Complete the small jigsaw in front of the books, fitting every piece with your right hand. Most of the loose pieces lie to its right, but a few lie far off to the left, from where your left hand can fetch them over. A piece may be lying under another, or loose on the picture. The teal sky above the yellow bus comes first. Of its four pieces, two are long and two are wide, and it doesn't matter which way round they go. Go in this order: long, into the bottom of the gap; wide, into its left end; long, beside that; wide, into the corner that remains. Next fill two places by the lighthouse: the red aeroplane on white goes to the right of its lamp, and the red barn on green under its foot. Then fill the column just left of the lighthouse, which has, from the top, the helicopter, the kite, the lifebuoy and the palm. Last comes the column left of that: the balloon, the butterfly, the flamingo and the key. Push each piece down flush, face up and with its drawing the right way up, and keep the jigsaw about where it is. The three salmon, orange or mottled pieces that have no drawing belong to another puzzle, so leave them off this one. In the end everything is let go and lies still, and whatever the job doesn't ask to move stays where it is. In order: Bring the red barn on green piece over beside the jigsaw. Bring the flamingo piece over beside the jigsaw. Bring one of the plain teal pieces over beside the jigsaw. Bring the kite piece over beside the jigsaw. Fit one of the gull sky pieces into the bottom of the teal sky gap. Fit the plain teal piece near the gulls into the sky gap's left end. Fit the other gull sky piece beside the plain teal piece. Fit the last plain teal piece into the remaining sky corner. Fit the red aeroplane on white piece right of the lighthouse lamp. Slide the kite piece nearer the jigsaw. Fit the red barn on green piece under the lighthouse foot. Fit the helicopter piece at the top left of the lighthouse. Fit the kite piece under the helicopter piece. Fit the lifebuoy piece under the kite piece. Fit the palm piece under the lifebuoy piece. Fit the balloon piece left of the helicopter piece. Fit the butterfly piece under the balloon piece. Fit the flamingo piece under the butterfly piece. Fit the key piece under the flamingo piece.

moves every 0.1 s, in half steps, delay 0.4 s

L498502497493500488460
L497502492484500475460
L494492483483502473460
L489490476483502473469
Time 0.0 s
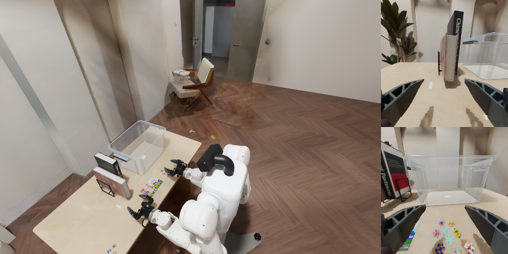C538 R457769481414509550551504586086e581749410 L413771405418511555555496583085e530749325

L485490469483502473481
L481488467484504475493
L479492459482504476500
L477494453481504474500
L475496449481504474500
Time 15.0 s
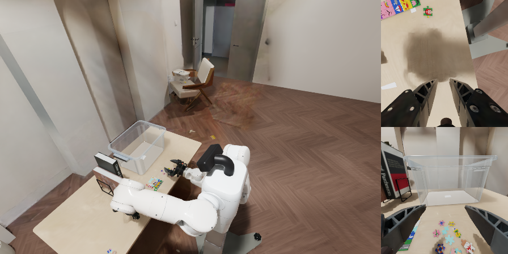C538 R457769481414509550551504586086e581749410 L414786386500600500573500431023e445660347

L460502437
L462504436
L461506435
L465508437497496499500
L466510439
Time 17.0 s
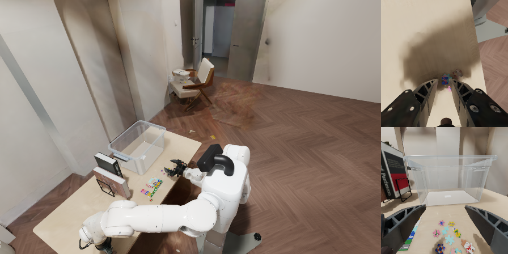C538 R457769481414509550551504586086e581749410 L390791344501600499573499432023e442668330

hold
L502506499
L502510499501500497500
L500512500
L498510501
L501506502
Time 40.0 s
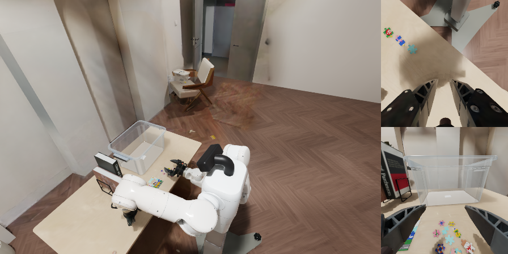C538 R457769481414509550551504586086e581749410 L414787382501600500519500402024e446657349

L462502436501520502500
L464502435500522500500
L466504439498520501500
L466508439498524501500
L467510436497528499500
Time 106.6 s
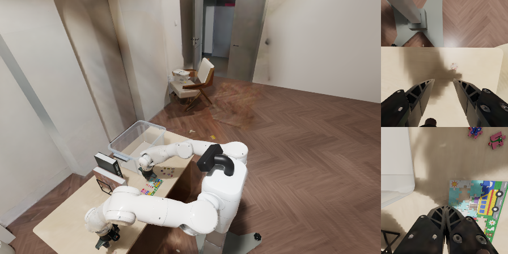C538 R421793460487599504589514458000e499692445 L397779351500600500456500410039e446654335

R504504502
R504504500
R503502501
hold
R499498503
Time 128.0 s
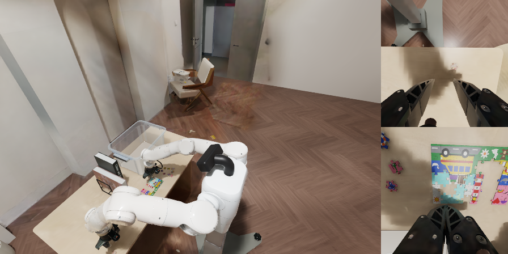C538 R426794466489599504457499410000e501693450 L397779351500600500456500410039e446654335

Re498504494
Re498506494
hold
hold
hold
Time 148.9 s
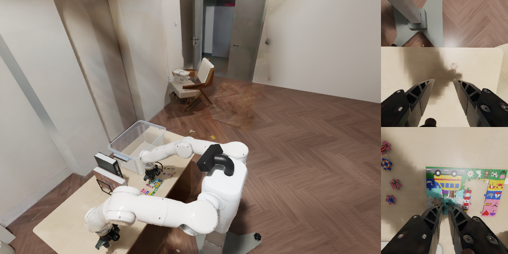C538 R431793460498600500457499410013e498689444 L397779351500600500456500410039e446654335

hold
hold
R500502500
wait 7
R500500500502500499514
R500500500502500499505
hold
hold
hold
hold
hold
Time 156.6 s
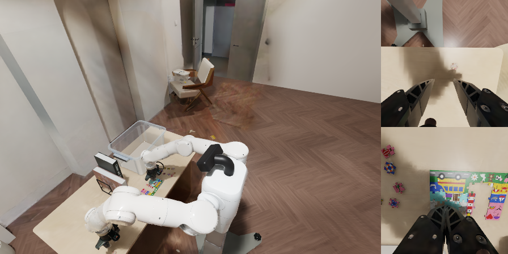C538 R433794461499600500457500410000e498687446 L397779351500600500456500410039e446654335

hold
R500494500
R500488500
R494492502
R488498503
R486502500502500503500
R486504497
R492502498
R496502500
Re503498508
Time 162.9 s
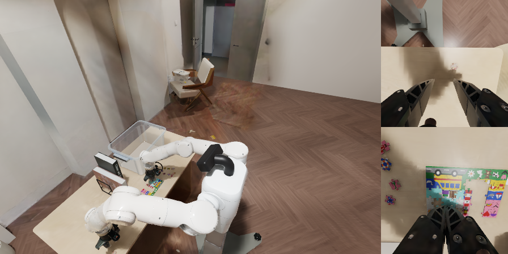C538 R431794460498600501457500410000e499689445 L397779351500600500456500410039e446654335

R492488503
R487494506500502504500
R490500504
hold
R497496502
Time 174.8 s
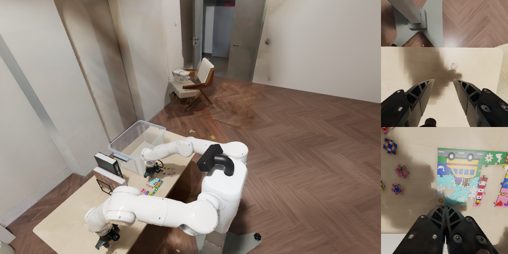C538 R428794467492600503457499410000e500691447 L397779351500600500456500410039e446654335

R502488480498468494529
R507484467501462490520
R508482457501462490500
R508482445503464493500
R508484441503468498500
R505486452502476499500
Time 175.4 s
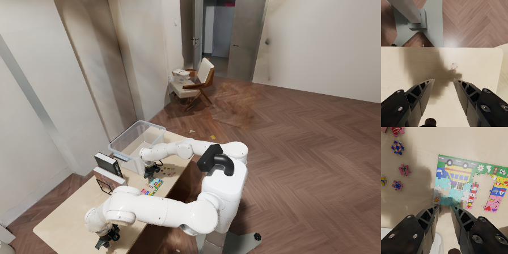C538 R428791463496600499471498404026e498691444 L397779351500600500456500410039e446654335

R506488449499478498500
R504490438500474500500
R502492435500476500500
R502494435500476500500
R499496432500474500500e499488487
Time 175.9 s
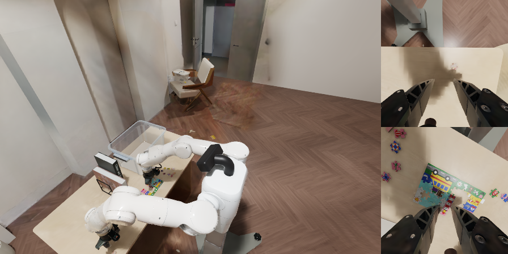C538 R430788450500600500499500400028e495681437 L397779351500600500456500410039e446654335

R499498432500474500500e499492491
R496500427496476500500
R496504427498472501500
R495504437500476500500
R497506443500474500500
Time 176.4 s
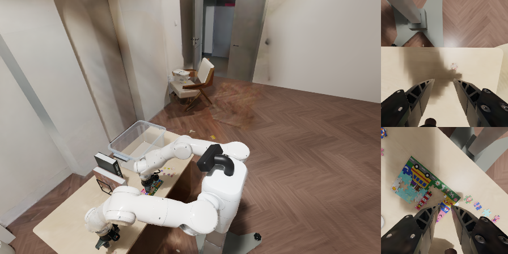C538 R431787433500600501522501402028e494676430 L397779351500600500456500410039e446654335

R493510448500474500500e498522489
R494510454500478500500e498526494
R497506466496490500500
R497506476498488501500
R495506477500482500500
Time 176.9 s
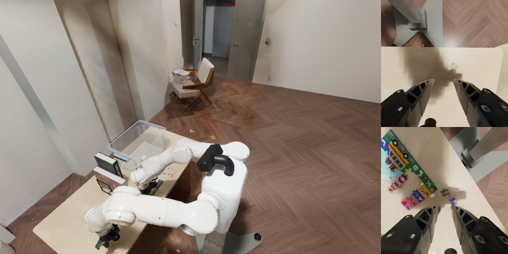C538 R430788418500600501545501411028e493677424 L397779351500600500456500410039e446654335

R497508476500482500500
R495506482500488500500
R497506481497490499500
R499504487497494499500
R498504489500488500500
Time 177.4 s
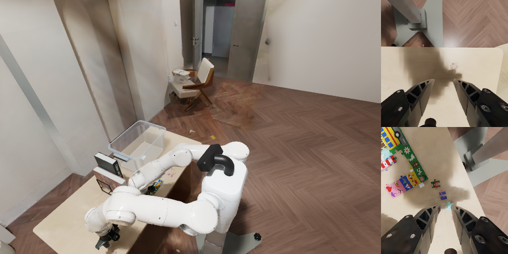C538 R429790410500600501557500418028e493681422 L397779351500600500456500410039e446654335

R497504488500482500500
R495508482497480499500
R497506488497484499500
R499504491497494499500
hold
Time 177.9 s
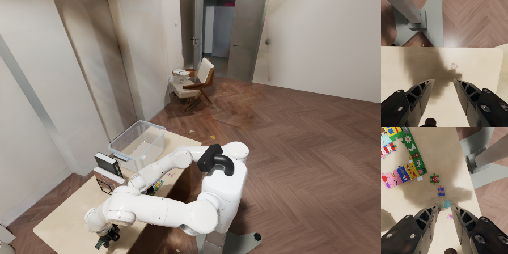C538 R428791407500600501567501425028e493685421 L397779351500600500456500410039e446654335

hold
hold
hold
R502504499
R502508499
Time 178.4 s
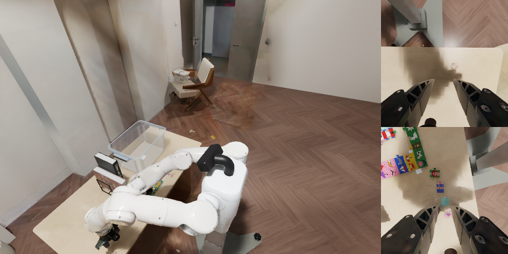C538 R428792405500600500573500432028e494688421 L397779351500600500456500410039e446654335

R500510500
R498510501
R500508500
hold
hold
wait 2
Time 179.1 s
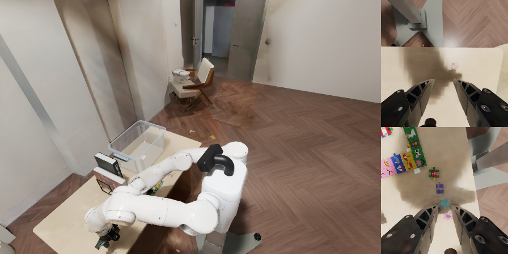C538 R428794405500600500573500432028e494690421 L397779351500600500456500410039e446654335

hold
R502500499500500500486
R502500499500500500486
R502500499500502500492
hold
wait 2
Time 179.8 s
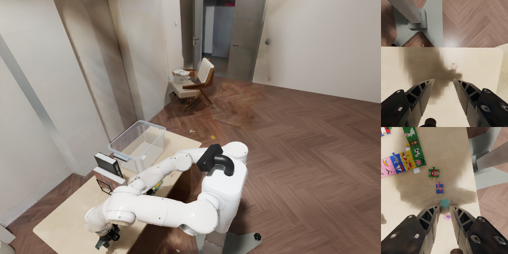C538 R428794405500600500573500432021e494690421 L397779351500600500456500410039e446654335

R500500500500500500507
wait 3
R500492500
R500482500
R499474529501494502500
R500470557501488502500
R502474577501488502500
R503480579501490502500
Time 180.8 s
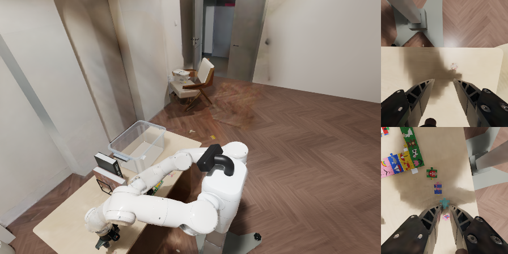C538 R428794405501600500573499431018e494688422 L397779351500600500456500410039e446654335

R504484571503492501500e507482548
R503488569503492501500e508490547
R505490563497494499500
R507492574500492500500
R503494553
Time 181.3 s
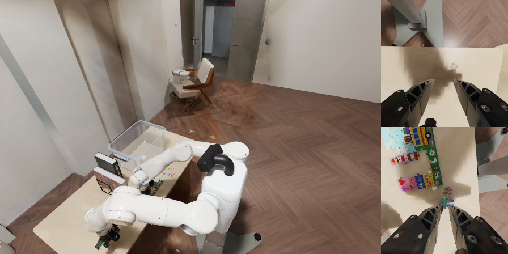C538 R429789417500600499578499438018e494680430 L397779351500600500456500410039e446654335

R503498550502496499500
R504502562500492500500
R504504585501492502500
R505504553
R505508549503496501500
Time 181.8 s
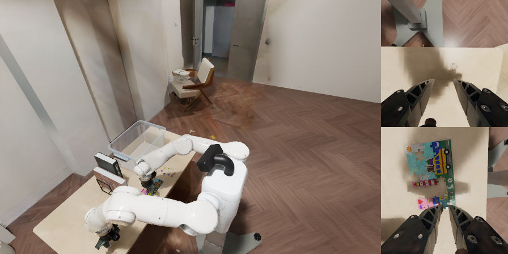C538 R431787433500600500583499444018e496678440 L397779351500600500456500410039e446654335

R505510553502492499500
R506510562502494499500
R502508544e508518521
R503510534501496502500
R501510523498496501500
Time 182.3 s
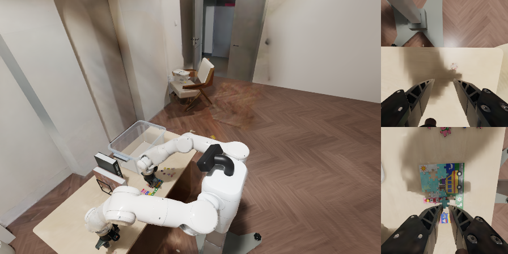C538 R432788447500600499586499449018e498680444 L397779351500600500456500410039e446654335

R500508526500494500500
R502508525
R502506522
R501506521503498501500
R500506519503496501500
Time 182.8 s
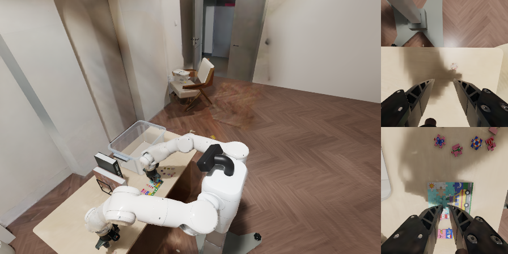C538 R433791456500600499589499454018e499684448 L397779351500600500456500410039e446654335

R500508512
R500510507
R500508504
R499502503
hold
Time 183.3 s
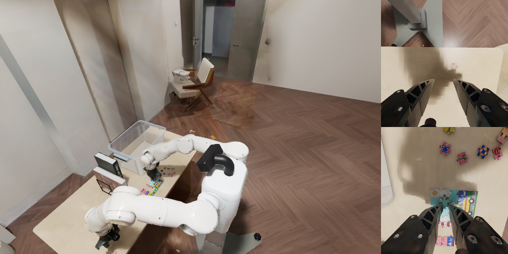C538 R434792460500600500590500456018e500686449 L397779351500600500456500410039e446654335

hold
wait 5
R501500502
R503502501
hold
hold
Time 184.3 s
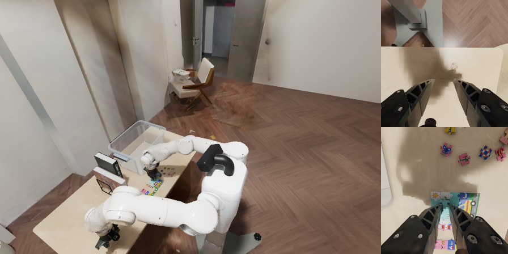C538 R434793461500600500590500456018e500688448 L397779351500600500456500410039e446654335

hold
hold
hold
hold
hold
R498498501
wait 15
R502502499500502500500
hold
hold
hold
hold
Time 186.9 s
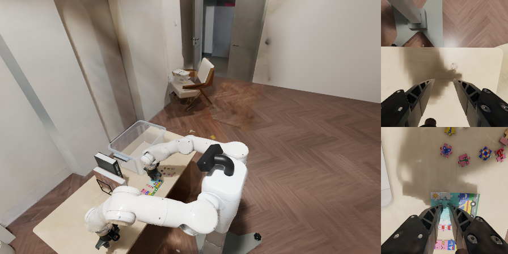C538 R434793461500600500590500456018e500687448 L397779351500600500456500410039e446654335

hold
hold
hold
hold
R497498499
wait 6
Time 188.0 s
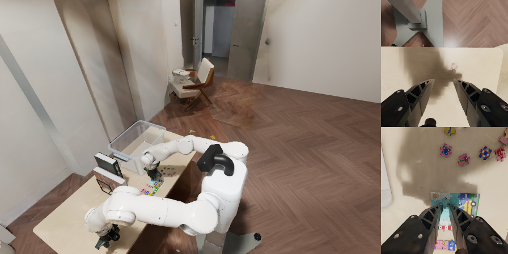C538 R434793461500600501589500455018e500687449 L397779351500600500456500410039e446654335

R502502499
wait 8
R501500502
hold
hold
hold
hold
hold
hold
R498498501
R497498502500502500500
hold
hold
R502504496
R502504496
hold
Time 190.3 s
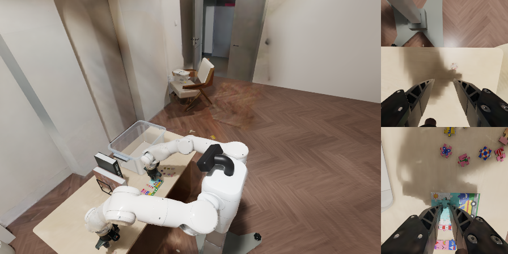C538 R433793462500600501589501455019e500687449 L397779351500600500456500410039e446654335

hold
hold
R503500501
hold
hold
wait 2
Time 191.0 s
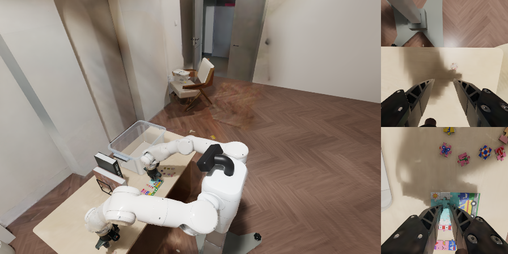C538 R434794461500600500589500454019e500688448 L397779351500600500456500410039e446654335

hold
hold
hold
R500500500500500500514
R500500500500500500505
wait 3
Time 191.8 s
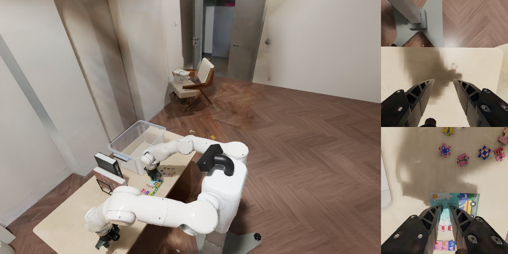C538 R434794461500600500589500454019e500688449 L397779351500600500456500410039e446654335

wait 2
R500496504
R499494510
R500496507500500500476
R500498504500500500476
R501500502499500498489
hold
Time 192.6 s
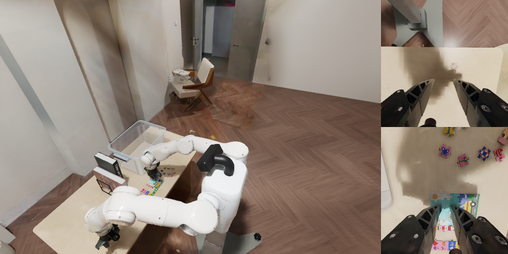C538 R434793462500600500589500454024e500687449 L397779351500600500456500410039e446654335

hold
R503504498
R506508498
R506510498
R504508500
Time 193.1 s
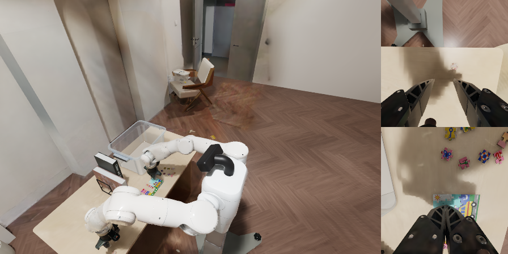C538 R433792463500600500589500454000e500688449 L397779351500600500456500410039e446654335

R501504502
hold
hold
hold
hold
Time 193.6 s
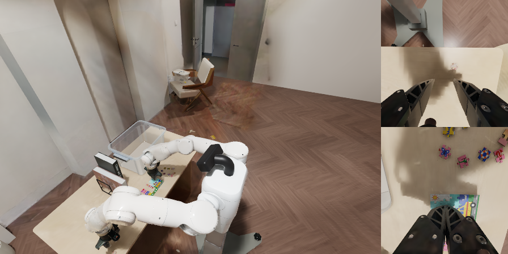C538 R434794462500600500589500454000e500688449 L397779351500600500456500410039e446654335

hold
R503502501
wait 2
R499492503
R498484504
R494488499
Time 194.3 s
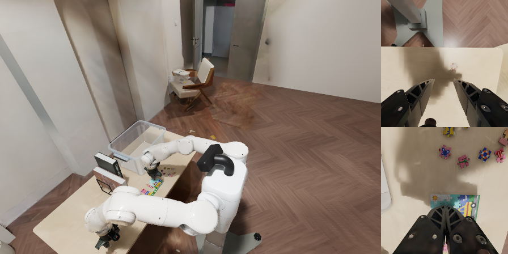C538 R434794462500600500589500454000e500688449 L397779351500600500456500410039e446654335

R493494493
R493500485
R496500486
R495498492
R495498496
R498498497
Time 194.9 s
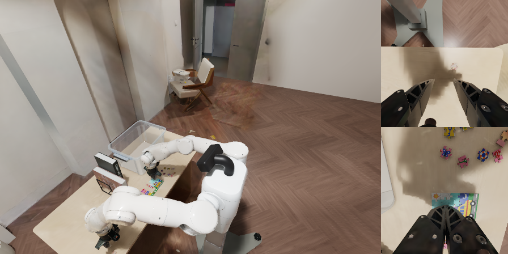C538 R434793461501600500589499454000e500688448 L397779351500600500456500410039e446654335

R500498496
R498496497
R496496500
hold
hold
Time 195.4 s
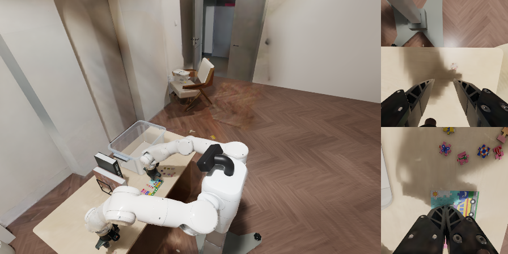C538 R433793460501600500589499455000e499688448 L397779351500600500456500410039e446654335

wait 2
R506498513
R511496521
R510496520
R508500516
R507502515
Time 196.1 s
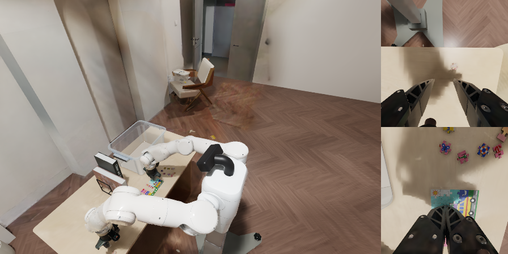C538 R433793460501600500589499454000e499688448 L397779351500600500456500410039e446654335

R508502516
R510504515
R510502515
R506504510
R502504506
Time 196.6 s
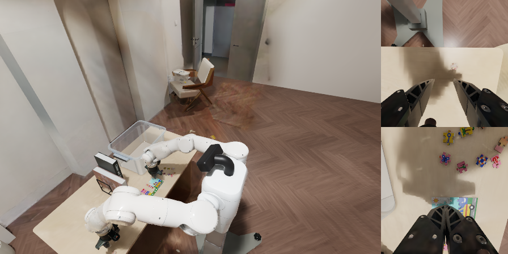C538 R435792464500600499589499454000e500686451 L397779351500600500456500410039e446654335

R501506502
R503506501
R503506501
R503504501
R502502499
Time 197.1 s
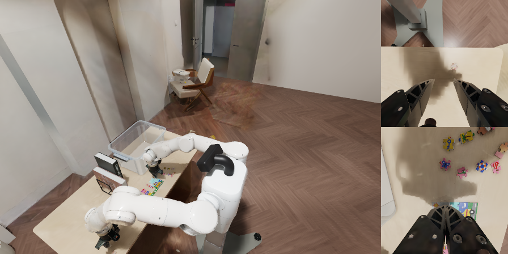C538 R436793466500600499589500454000e501686452 L397779351500600500456500410039e446654335

R502502499
R503502501
R503502501
hold
hold
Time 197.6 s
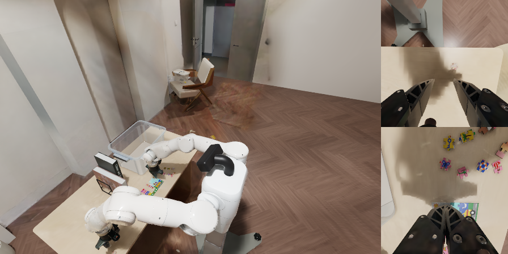C538 R436793466500600499589500454000e501687452 L397779351500600500456500410039e446654335

hold
hold
R499500498
R498500497
R497500495
R500500496
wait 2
R496498500
R496498500
hold
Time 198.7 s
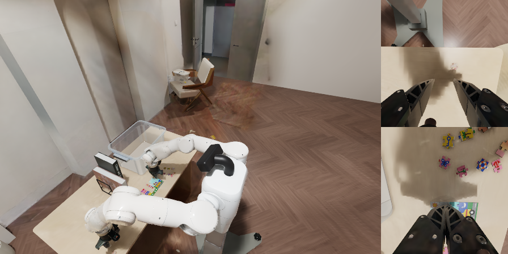C538 R436794465501600500589499454000e501687451 L397779351500600500456500410039e446654335

hold
hold
hold
hold
hold
